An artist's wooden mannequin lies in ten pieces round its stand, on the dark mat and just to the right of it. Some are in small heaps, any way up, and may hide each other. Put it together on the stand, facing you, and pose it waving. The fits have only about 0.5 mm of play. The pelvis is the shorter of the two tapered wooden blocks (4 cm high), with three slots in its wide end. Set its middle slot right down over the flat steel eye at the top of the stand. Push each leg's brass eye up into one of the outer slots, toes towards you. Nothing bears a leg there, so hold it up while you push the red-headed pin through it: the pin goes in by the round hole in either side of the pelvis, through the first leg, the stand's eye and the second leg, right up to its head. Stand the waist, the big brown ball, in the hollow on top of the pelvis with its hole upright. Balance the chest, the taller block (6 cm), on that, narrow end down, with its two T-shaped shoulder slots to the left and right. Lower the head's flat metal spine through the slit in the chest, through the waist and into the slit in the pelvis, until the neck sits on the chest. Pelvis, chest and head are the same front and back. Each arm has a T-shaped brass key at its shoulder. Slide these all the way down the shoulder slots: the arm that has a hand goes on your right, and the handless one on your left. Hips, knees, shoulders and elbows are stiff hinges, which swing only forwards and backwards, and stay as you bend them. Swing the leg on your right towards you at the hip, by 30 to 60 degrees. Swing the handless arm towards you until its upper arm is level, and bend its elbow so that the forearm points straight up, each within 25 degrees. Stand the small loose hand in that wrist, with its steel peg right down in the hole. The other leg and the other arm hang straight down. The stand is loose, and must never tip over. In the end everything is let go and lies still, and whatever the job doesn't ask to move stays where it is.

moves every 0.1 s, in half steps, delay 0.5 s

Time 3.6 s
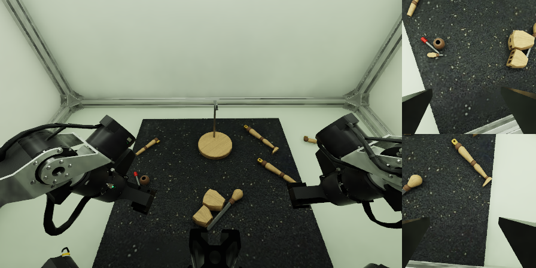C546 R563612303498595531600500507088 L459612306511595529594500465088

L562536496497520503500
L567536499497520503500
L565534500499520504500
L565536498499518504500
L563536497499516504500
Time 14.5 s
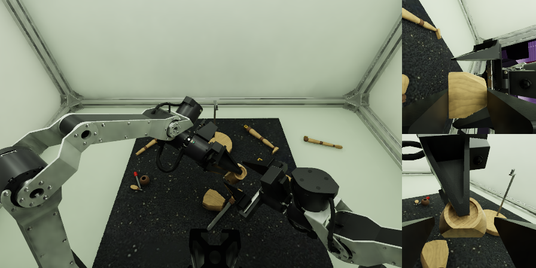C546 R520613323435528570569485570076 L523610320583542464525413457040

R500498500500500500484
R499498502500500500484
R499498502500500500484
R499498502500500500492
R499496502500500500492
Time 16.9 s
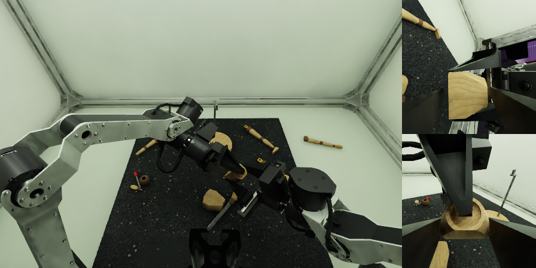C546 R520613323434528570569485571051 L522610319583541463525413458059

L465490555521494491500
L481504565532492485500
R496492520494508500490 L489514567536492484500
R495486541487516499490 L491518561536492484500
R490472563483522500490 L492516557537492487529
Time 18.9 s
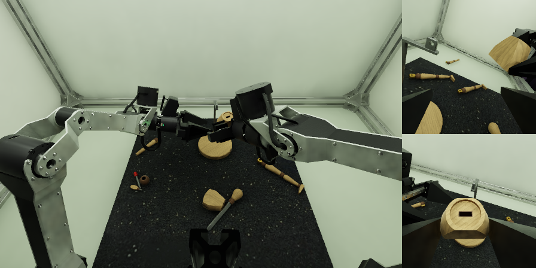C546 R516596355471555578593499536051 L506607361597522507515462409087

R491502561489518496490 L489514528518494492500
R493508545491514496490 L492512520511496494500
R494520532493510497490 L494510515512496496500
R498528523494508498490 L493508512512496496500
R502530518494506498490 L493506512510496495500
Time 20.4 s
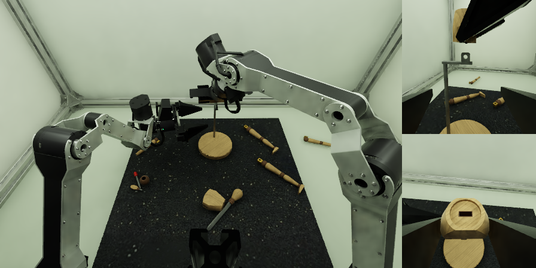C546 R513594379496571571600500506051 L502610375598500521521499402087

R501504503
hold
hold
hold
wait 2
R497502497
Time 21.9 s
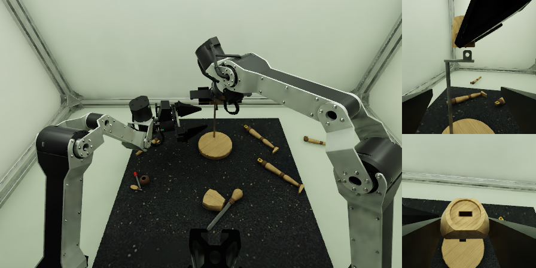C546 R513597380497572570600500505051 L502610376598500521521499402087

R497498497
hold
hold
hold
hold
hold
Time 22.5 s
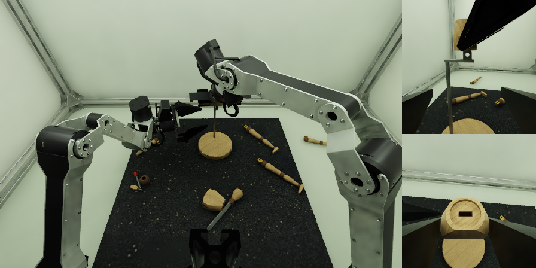C546 R512597379496572570600500505051 L502610376598500521521499402087

R500498500503498499490
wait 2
R500502500
R500504500
R500506500
R500508500
R502508501
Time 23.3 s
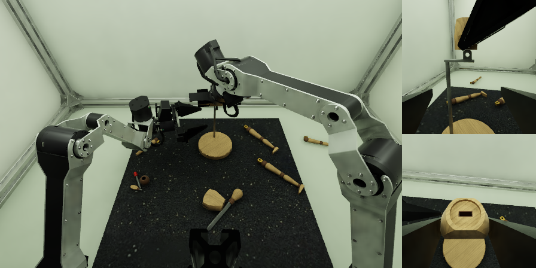C546 R512597379496571570600500506051 L502610376598500521521499402087

R502508501
R500508500
R500506500
R500506500
R501506498
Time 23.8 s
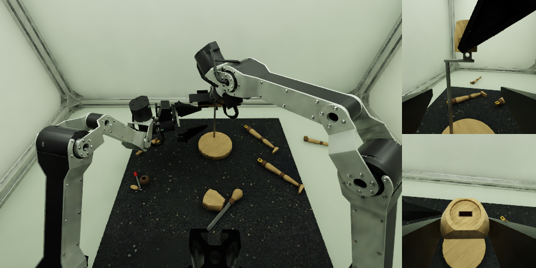C546 R512598379496570571600500506051 L502610376598500521521499402087

R500506500
R500506500
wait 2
R502508501
R501514503498498499490
R502512501
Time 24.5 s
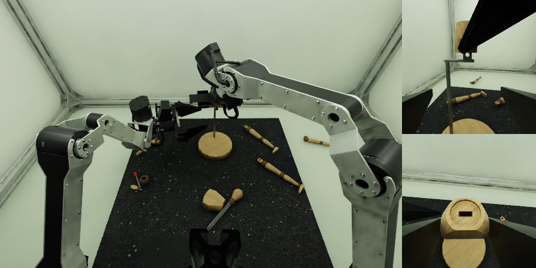C546 R512598379496570571600500506051 L502610376598500521521499402087

R500506500
hold
hold
hold
R500506500
R500510500
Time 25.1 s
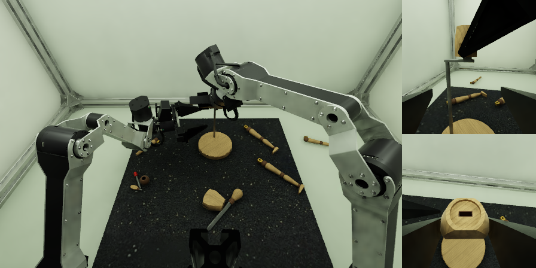C546 R512599379496570571600499507051 L502610376598500521521499402087

R500512500
R500512500
R500508500
R500506500
R500506500
R500504500
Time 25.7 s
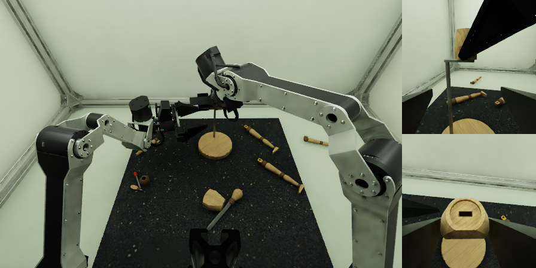C546 R512601379495571570600499507051 L502610376598500521521499402087

R500504500
R500504500
R502504501
R502504501
R500504500
R500504500
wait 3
R500504500498498499520 L489502506488492504492
R500504500498498499520 L478502513478486506492
R500500500498500499515 L469498514473482509484
R502484501 L466496510472482511484
R502460479 L463500502470482512484
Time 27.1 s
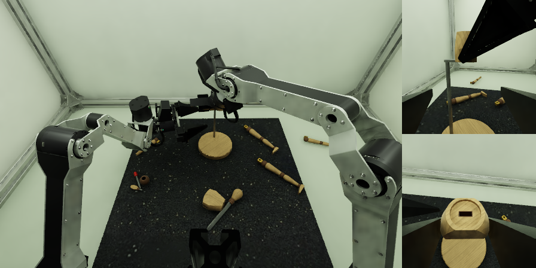C546 R512601379495571571600500507051 L502610376598500521521499402087

R504442458 L460502499470482512484
R506432440 L464504494474484511484
R506436431 L469502490479486509484
R509442428 L472504489482488508485
R508458452 L482502491489494506491
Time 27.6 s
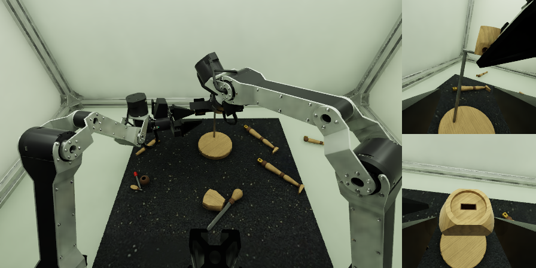C546 R513604378496573568600498508069 L495613379593515533535478409063

R511460451 L480504490489494506500
R517462440 L478506485484492509500
R519462426 L472508483479488509500
R512464449 L481502488489492506500
R518466449 L482504486489494506500
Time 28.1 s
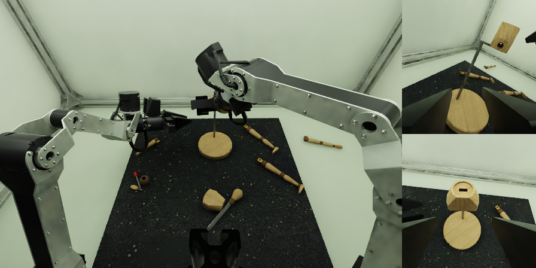C546 R514593366496572569600498508069 L489615378588528539547465419038

R526470439 L477510482482492508500
R531470426 L471512480479490509500
R520470450 L482502486489494506500
R528478451501498498500 L482504486489494506500
R539488444498498495500 L477510482482492508500
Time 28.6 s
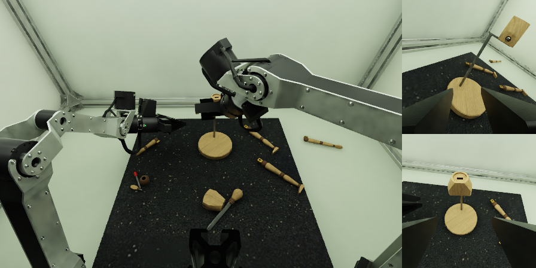C546 R518587353496572569600499508069 L483617375583539541555457428036

R549494431494496493500 L472512478479490509500
R533488455 L484504487489494506500
R538496459498496495500 L484502487490494505500
R546508454493494491500 L479510483483492506500
R557516443489492485500 L473512481477490508500
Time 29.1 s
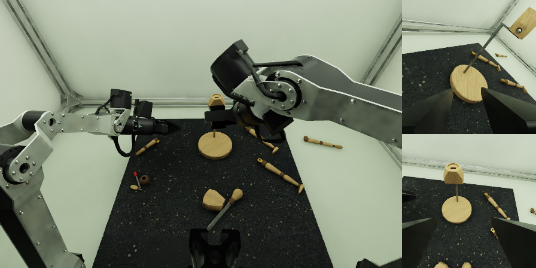C546 R524585340497574567600496509069 L478620371577551539563451440036

R536504463494494493500 L483504489487494506500
R537510465492494493492 L484502492487494506500
R546522460487490489492 L480506486482492508500
R559532454483490483484 L474508483477490508500
R560532457483490483484 L472508483477488508500
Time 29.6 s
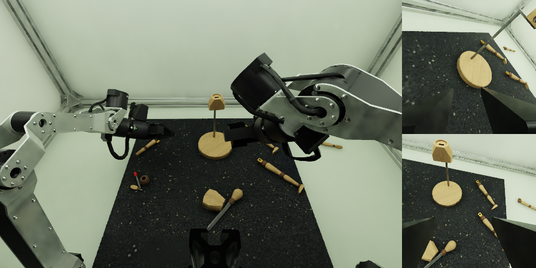C546 R533586330500577564599489512069 L473623367571560536569447451036

R558536456481488484487 L472508485475488509500
R547530463482492486494 L477506487479490509500
R548532465480492486500 L475506488477488508500
R551536464475486482500 L468512483470486510500
R538526474481492488500 L478510491480492507500
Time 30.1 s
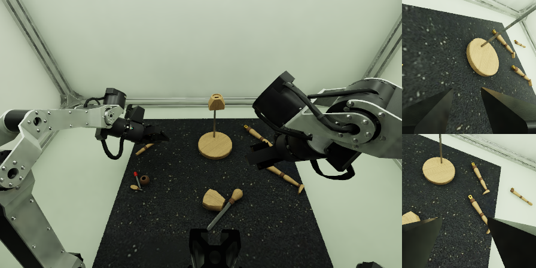C546 R544593320506584554595479524051 L467626363564571529577445467036

R533524481480494490500 L479508494479490509500
R535528482475488486500 L472510489472488511500
R542534482468486483500 L468512489467484513500
R539536489464486483500 L465512495467484513500
R535536503462486487500 L467514498469484514500
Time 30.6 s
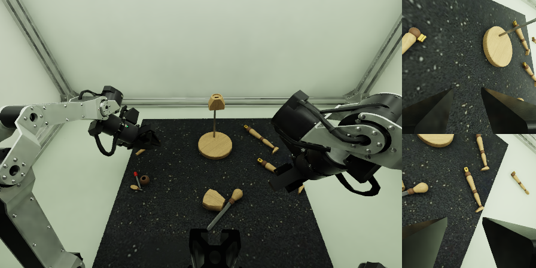C546 R555602312513591538588472538045 L461628360555581519583447485036

R532536512461486491500 L465514501468484515500
R527534530462488493500 L466514499466484515500
R524534544461488495500 L468512498466484515500
R513536561468492500500 L471512497471486512500
R503536570474496500500 L475508497476490512500
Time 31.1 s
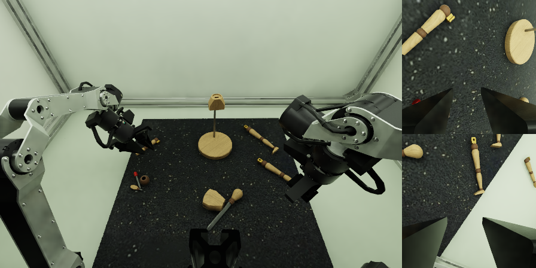C546 R563609309520597517577474558045 L453631357544590503589455510036

R497536572478496502500 L475508497479490511500
R488534573485496500500 L476506495479490511500
R484534573491500501500 L477506493479490511500
R478534573 L477504493479492511500
R485524548 L486502497487496506500
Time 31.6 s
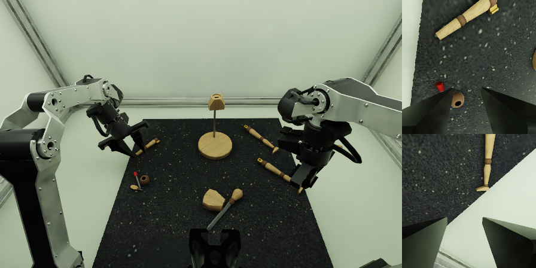C546 R567616319521598494570490571045 L446633355534593484591472530036

R484528545 L490514492489496506500
R478532551 L491524484486494507500
R475534559 L493528480484494507500
R480530546 L497522481487496506500
R484532530 L498512488492498503500
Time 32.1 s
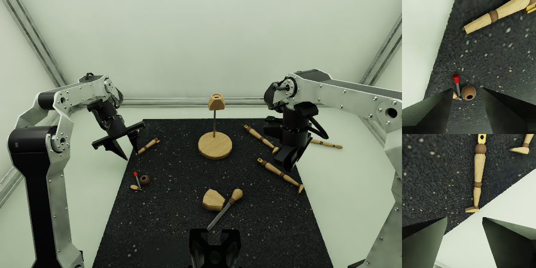C546 R564623335520597488569495572045 L441634353527592471591486540036

R489532522 L500504494
R492532516
R492526514
R493520512
R494514510
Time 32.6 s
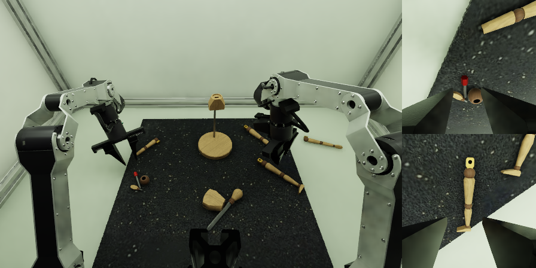C546 R561629345520597487569495572045 L439638351524590465589494544036

R494512510
R494512510
R494514510
R494510509
R496504505
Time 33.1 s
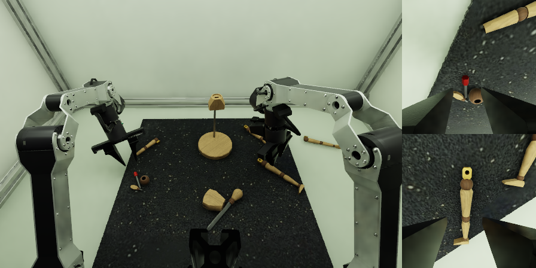C546 R560635347520597487569495572045 L439638351524590464589494545036

R494500504
R494498504
R495498502
R495498502
R497498503
